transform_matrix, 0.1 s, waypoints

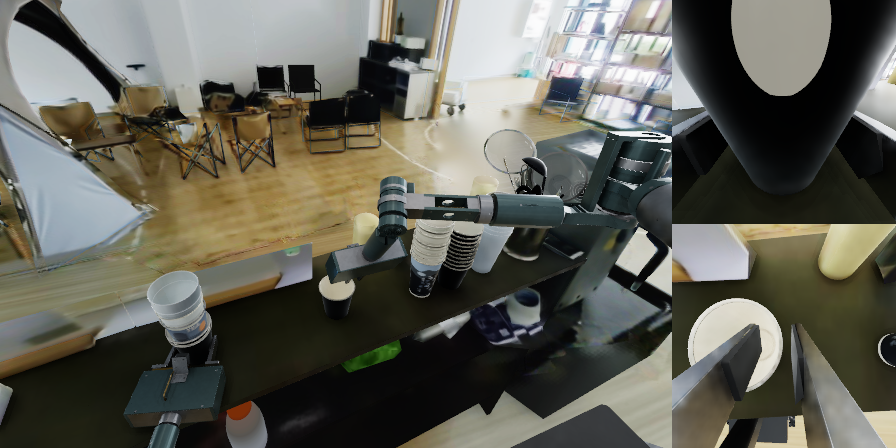R 606 -245 110, 50 1 -86, 1 -100 0, 23. L 594 125 32, 97 -25 -7, -25 -97 0, 70. Base. Head -20 35. Camera 99 -19 654, 77 -28 -58, -33 -94 1
right matrix: 0.864 0.007 0.504 0.606 0.004 -1.000 0.008 -0.245 0.504 -0.005 -0.864 0.110; gripper: 0.023
left matrix: 0.065 -0.250 0.966 0.594 -0.021 -0.968 -0.249 0.125 0.998 -0.004 -0.068 0.032; gripper: 0.070
base: 0.000 0.000 0.000
head: -0.352 0.619

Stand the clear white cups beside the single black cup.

right matrix: 0.865 0.006 0.502 0.606 0.005 -1.000 0.004 -0.245 0.502 -0.001 -0.865 0.128
left matrix: 0.067 -0.251 0.966 0.594 -0.024 -0.968 -0.250 0.125 0.997 -0.006 -0.071 0.033; gripper: 0.067
base: 0.000 0.000 0.001
head: -0.346 0.614
